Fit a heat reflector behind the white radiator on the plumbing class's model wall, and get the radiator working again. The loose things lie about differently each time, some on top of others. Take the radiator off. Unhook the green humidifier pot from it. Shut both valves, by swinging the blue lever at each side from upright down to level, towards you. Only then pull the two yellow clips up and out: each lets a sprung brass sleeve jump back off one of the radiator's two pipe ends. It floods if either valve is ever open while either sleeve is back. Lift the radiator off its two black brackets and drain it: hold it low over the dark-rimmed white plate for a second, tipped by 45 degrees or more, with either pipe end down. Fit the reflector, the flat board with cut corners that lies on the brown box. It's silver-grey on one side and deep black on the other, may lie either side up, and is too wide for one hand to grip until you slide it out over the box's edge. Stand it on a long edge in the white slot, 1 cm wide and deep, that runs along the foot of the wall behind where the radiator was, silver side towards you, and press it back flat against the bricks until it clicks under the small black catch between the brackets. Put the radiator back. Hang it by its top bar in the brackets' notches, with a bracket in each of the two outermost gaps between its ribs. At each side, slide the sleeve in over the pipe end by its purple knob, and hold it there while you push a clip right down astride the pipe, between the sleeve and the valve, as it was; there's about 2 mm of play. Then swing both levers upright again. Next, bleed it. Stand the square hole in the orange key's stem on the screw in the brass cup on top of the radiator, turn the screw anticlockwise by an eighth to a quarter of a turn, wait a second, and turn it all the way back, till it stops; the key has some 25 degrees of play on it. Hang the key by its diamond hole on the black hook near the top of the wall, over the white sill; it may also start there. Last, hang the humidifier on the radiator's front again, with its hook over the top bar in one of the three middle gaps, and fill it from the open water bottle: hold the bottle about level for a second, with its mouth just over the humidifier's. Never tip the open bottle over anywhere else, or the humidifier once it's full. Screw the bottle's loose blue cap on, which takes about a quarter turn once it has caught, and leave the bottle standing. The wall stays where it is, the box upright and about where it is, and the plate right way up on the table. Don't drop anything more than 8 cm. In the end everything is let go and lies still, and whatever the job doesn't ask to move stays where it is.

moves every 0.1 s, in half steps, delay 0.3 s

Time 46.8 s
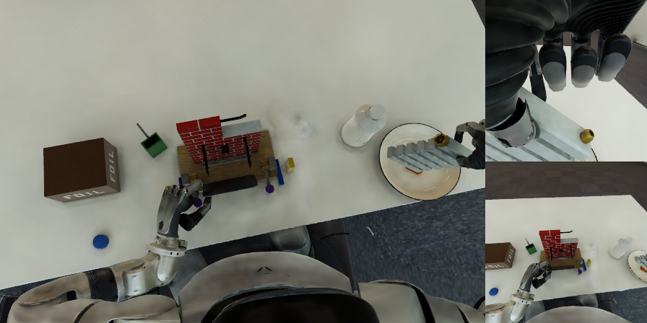C574 R601636293495600503487502401023e589612226 L485655279577542547478448583006e431622231

L486500547494500500499
L489500541488498499499e499498508
L493498538486498499499e500498506
L498500530484498499499
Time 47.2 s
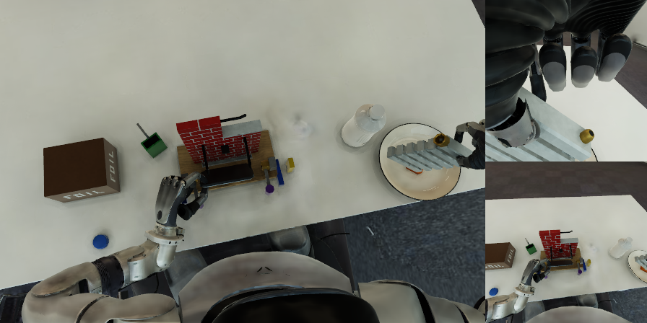C574 R601636293495600503487502401023e589612226 L483657285577541549481441579006e433625234

L504504524484500497499
L504508520484498497499
L504512520482498499499
L501510514488500501499
